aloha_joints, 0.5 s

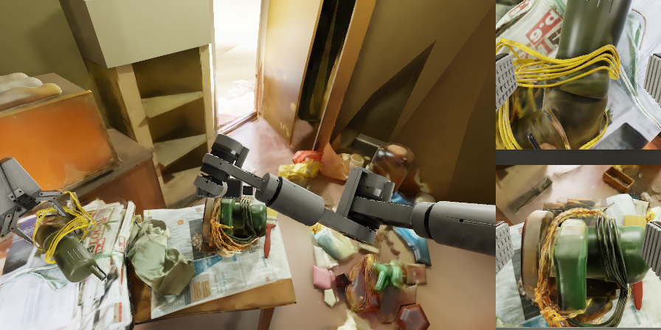R joints -32 111 50 -83 -6 106 68, 546 31 276, 68 -5 -73, -7 -100 1, 81. L joints 56 47 -75 -89 -82 100 80, 439 505 233, -9 -26 -96, -91 40 -2, 81. Torso joints 173. Base. Camera 57 -2 784, 77 -3 -64, -2 -100 3
[0.973, 0.817, -1.307, -1.556, -1.438, 1.750, 1.400, 1.00, -0.561, 1.942, 0.870, -1.445, -0.110, 1.844, 1.183, 1.00, 0.173, 0.000, 0.000, 0.000]

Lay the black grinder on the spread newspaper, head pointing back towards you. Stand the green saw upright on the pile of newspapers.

[0.916, 0.860, -1.201, -1.519, -1.379, 1.773, 1.635, 1.00, -0.553, 1.941, 0.791, -1.365, -0.091, 1.770, 1.272, 1.00, 0.173, 0.000, 0.000, 0.000]
